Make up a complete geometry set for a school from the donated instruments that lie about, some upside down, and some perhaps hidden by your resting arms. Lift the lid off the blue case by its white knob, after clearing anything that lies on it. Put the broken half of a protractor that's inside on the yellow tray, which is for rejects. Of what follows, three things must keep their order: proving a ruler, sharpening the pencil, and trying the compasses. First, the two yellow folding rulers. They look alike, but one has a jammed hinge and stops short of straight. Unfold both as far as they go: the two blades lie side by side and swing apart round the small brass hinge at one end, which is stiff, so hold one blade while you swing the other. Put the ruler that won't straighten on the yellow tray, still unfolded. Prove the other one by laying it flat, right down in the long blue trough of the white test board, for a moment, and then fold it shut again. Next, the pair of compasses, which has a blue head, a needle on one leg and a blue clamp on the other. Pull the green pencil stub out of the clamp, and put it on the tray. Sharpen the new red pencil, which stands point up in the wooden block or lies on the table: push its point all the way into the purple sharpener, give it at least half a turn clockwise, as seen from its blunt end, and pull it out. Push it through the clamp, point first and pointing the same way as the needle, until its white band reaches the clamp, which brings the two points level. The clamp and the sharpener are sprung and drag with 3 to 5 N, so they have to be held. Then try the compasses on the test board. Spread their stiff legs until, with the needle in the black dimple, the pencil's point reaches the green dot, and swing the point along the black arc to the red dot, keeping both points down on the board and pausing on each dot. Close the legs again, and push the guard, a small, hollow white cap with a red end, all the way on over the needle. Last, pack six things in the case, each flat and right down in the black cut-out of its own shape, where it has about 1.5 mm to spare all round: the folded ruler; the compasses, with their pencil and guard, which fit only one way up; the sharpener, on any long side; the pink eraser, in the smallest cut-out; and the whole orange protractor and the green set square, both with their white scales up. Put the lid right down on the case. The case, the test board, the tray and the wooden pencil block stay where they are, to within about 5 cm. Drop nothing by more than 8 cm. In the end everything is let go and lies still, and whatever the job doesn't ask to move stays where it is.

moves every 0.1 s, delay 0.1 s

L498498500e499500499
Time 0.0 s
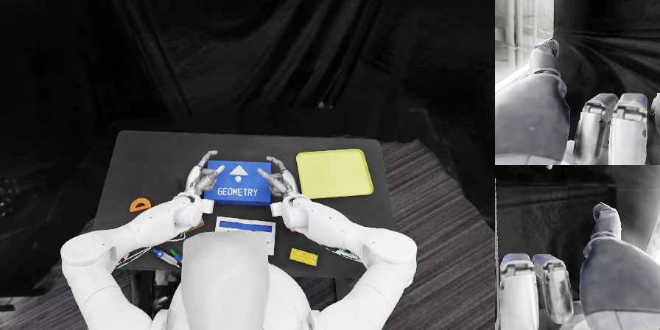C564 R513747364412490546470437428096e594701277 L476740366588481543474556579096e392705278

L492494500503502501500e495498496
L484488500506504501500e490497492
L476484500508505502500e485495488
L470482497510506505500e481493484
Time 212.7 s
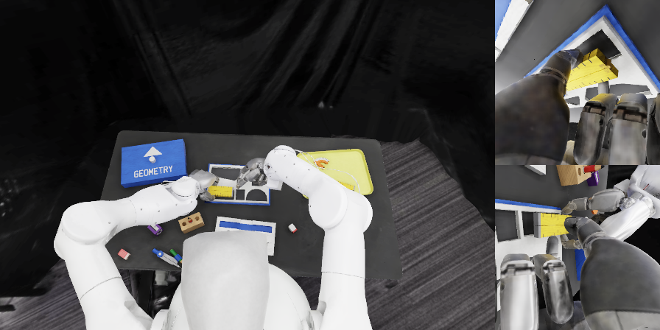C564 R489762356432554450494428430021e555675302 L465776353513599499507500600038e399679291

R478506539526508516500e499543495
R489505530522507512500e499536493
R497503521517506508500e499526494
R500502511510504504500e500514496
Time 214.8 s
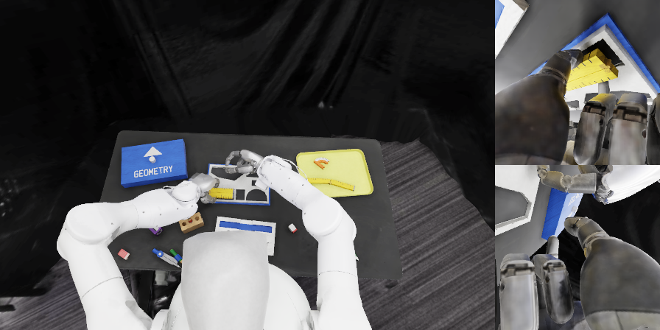C564 R480764374414548482498463407021e554695299 L466780352515599502505497600038e400682291

L500503500
L500503500
L500502500
Le504497502
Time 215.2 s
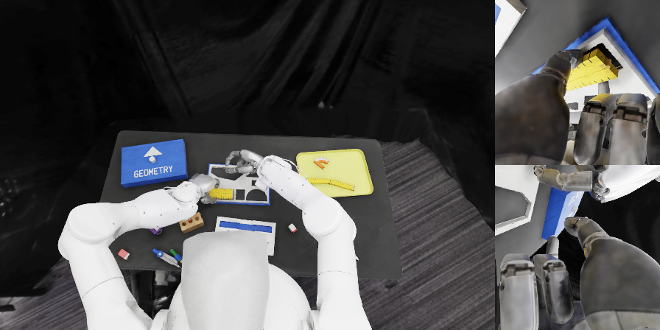C564 R480764374414548482498463407021e554695299 L466781352515599502505497600038e400682292

Le504496502
hold
hold
hold
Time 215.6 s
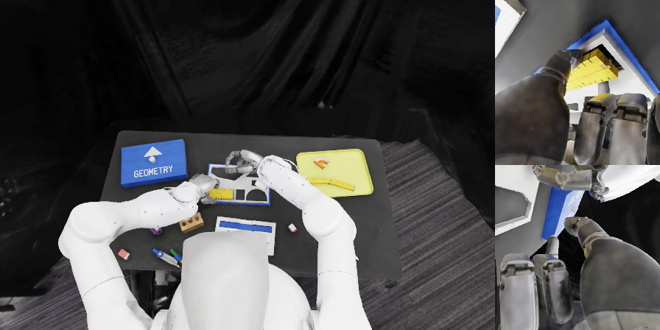C564 R480764374414548482498463407021e554695299 L466782352515599502505497600038e401681292

hold
L500500501501500500514
L500500501501500500510
hold
hold
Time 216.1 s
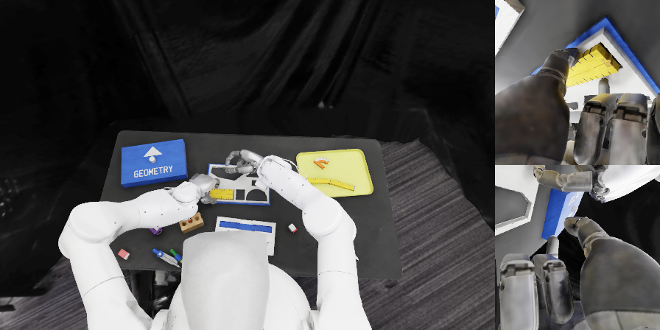C564 R480764374414548482498463407021e554695299 L466781352515599503505496600044e401681292

hold
hold
L500497500500500500507
L500494500500500500507
L500490500
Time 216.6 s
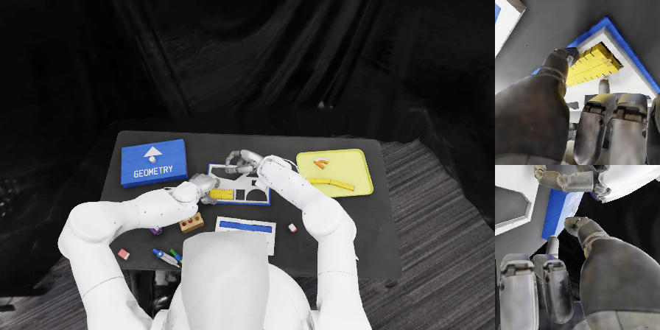C564 R480764374414548482498463407021e554695299 L466781352515599503506496600048e401681292

L500487500
L500486501
L500486501
L499486500
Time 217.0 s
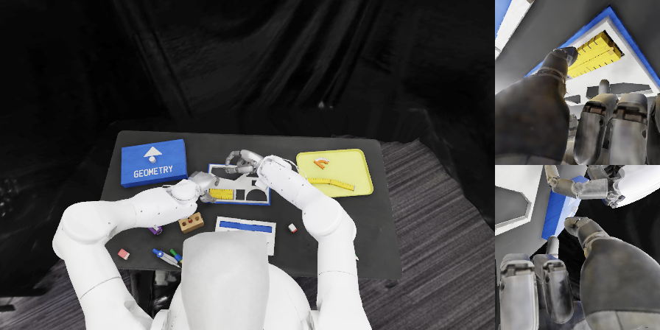C564 R480764374414548482498463407021e554695299 L466775352515599503506496600050e399678291

L499486500
L500489501
L500494501
Le502496501
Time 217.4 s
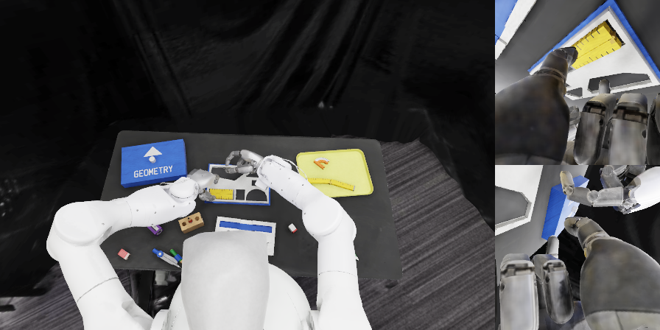C564 R480764374414548482498463407021e554695299 L466771352515599503506496600050e398675290

Le503496502
hold
hold
hold
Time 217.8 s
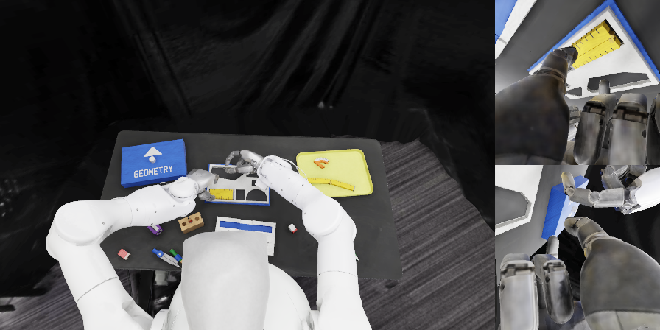C564 R480764374414548482498463407021e554695299 L466770352515599503505496600050e398674291

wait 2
L501500500500500500540
L501500500500500500540
L500500500500499500523
L500500500500499500508
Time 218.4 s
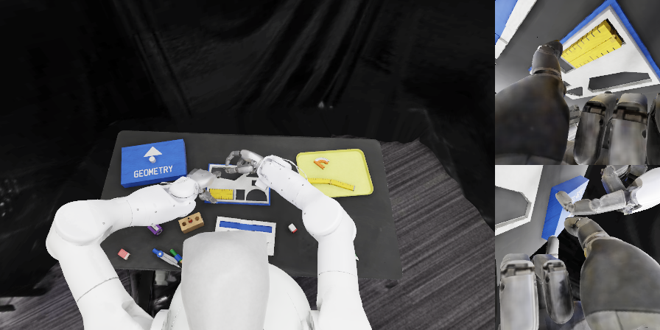C564 R480764374414548482498463407021e554695299 L466770352515599503505496600089e398674291

hold
hold
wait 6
L498499503501501500500e499500500
L494497509504503499500e497500498
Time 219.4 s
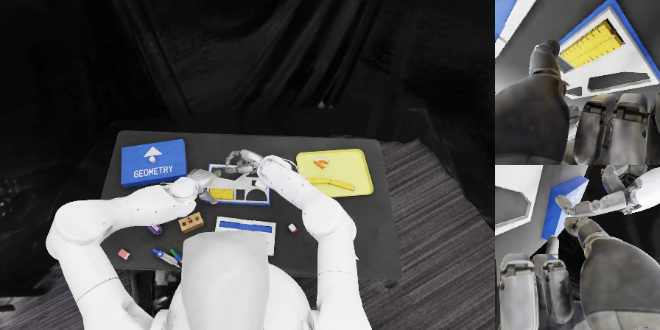C564 R480764374414548482498463407021e554695299 L466770352515599503505496600094e398674290

L488493516509506499500e494499496
L482489522512510500500e491499494
L476488524514513500500e488499492
L470488521516516502500e487499490
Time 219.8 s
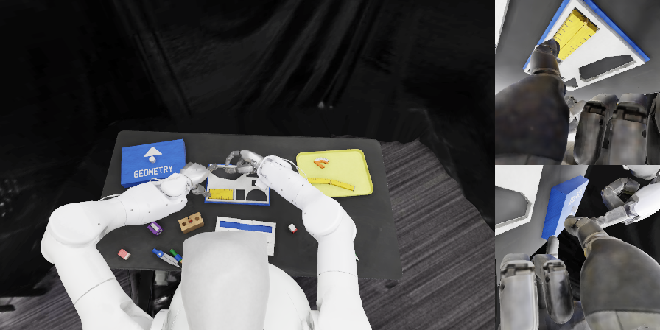C564 R480764374414548482498463407021e554695299 L459767360516597516517481597094e395673288

L465489516516519505500e485499489
L459492509515522507500e484499488
L453497501514524511500e484499486
L447503493511525514500e484499486
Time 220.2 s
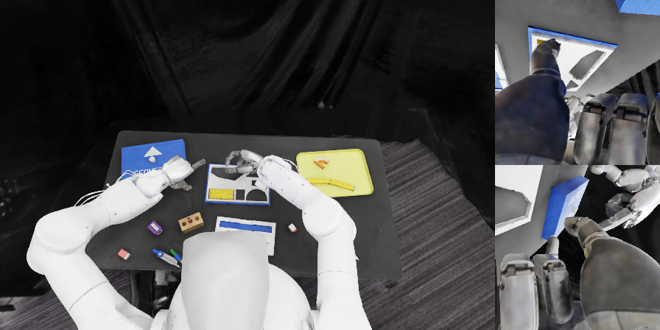C564 R480764374414548482498463407021e554695299 L443763365515593534549463579094e389673283

L442508485507525516500e485500486
L439512479504524518500e486500485
L437514475502523519500e487500486
L438515472500521518500e489500487
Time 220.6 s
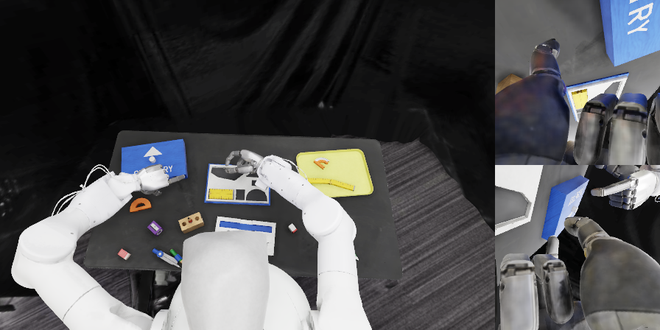C564 R480764374414548482498463407021e554695299 L418766357506592538583474550094e383673277

L442514473498518516500e491501489
L450511476497514514500e493501491
L462507481497510511500e494500493
L477504489498506507500e497500496
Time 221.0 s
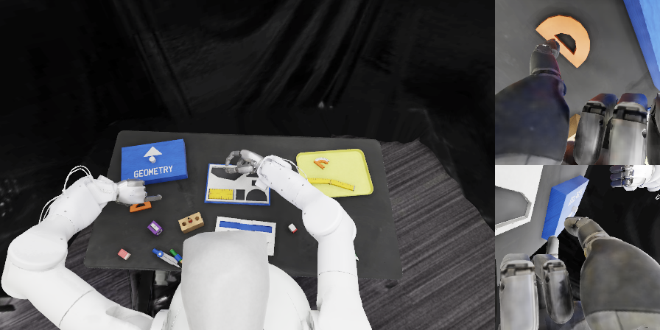C564 R480764374414548482498463407021e554695299 L395772346494593535596496527094e379673273

L491501496499502502500e499500499
L498500499
hold
hold
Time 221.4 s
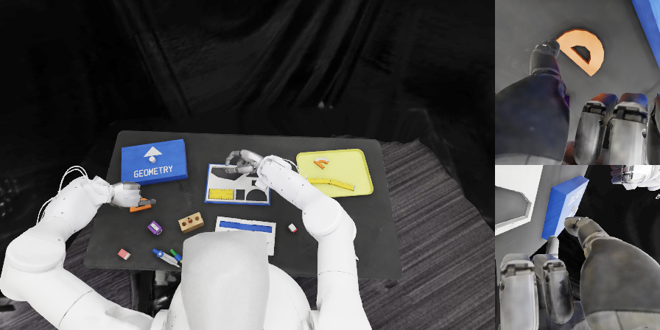C564 R480764374414548482498463407021e554695299 L391772344492594534597500524094e379673272

hold
L498505499
L497509499
L497509500
L497507500e509497512
L498507500e510495513
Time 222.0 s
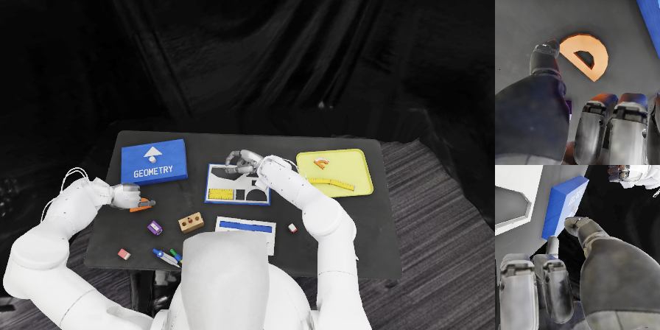C564 R480764374414548482498463407021e554695299 L390776343492594534597500524094e380675273

L499505501
L498506499
L498504500
L500504501
